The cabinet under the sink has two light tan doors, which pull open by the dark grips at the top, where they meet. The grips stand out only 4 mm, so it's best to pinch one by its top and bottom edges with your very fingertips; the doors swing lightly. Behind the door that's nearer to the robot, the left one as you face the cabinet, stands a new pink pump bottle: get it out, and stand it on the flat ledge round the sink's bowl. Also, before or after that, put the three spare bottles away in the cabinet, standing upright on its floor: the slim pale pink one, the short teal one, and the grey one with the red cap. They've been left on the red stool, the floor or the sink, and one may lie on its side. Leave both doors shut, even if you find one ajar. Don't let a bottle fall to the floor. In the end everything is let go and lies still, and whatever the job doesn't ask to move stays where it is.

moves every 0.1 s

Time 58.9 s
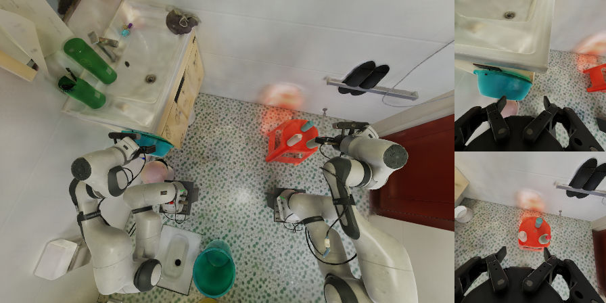C577 R625684314504589546600497496089e603635165 L386686305501589546600502494089e400666163

L510499499497498504460
L521498498493496509460
L532497497490494513462
L535496498489494514472
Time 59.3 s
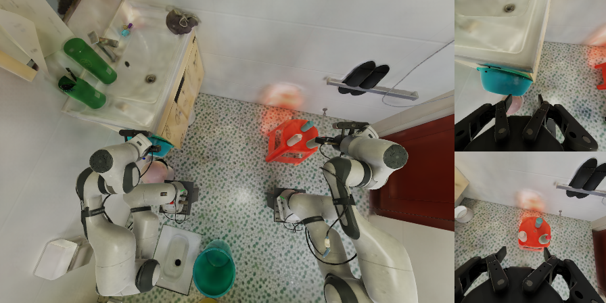C577 R625684314504589546600497496089e603635165 L394685304486592537599515499062e401659166

L534497500489494514482
L534497503489494515491
L532498509490494516500
L531499512491495517500
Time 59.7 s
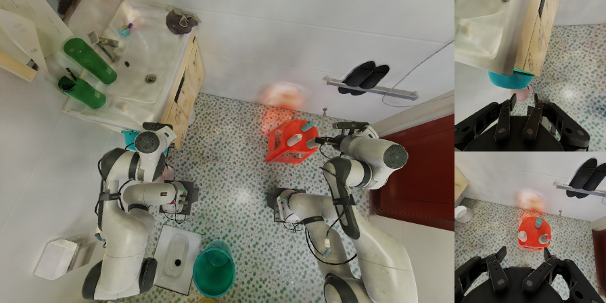C577 R625684314504589546600497496089e603635165 L406685305466591523594534502048e406643174

L527500518493496517500
L523501522493497517500
L520502526494498516500
L519503529495498516500
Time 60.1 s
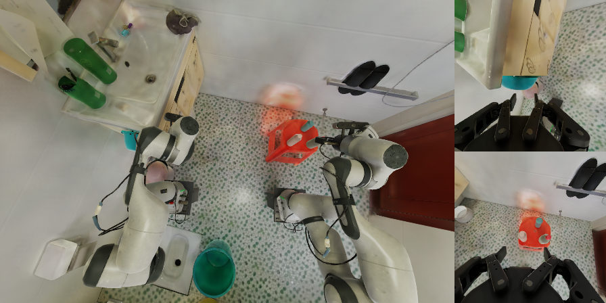C577 R625684314504589546600497496089e603635165 L416686314444582513583556501048e418628191

L515503531496499515500
L514504530497500515500
L511504532497501514500
L510504532498501513500
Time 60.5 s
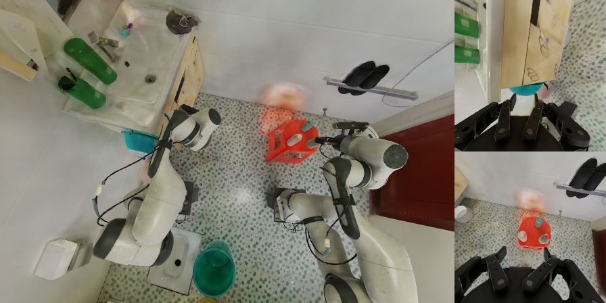C577 R625684314504589546600497496089e603635165 L422688328427567510567574497048e429620211

L508505534498501513500
L507505535499502512500
L507506534499502512500
L506506534499502512500
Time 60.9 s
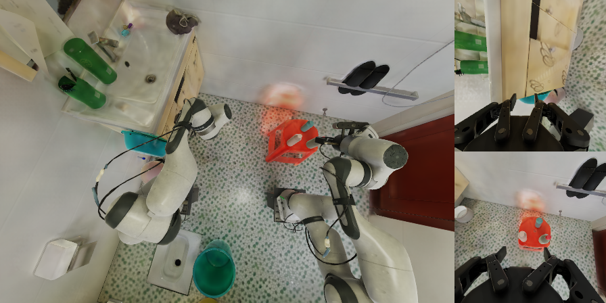C577 R625684314504589546600497496089e603635165 L424689340418556511555583494048e435618227

L506506534499502512500
L507506535499503512500
L507505534499503512500
L507506534499503512500
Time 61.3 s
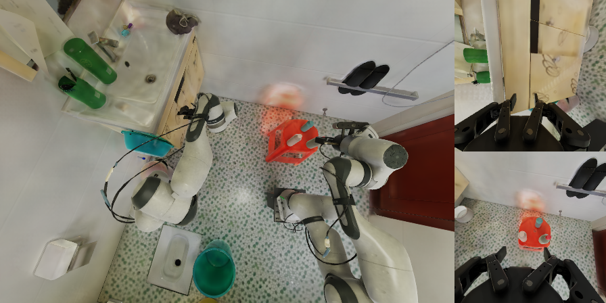C577 R625684314504589546600497496089e603635165 L426692353410541514540591491048e447624239

L506507535499502512500
L506506535499502511500
L505508535499502511500
L503510534500503511500
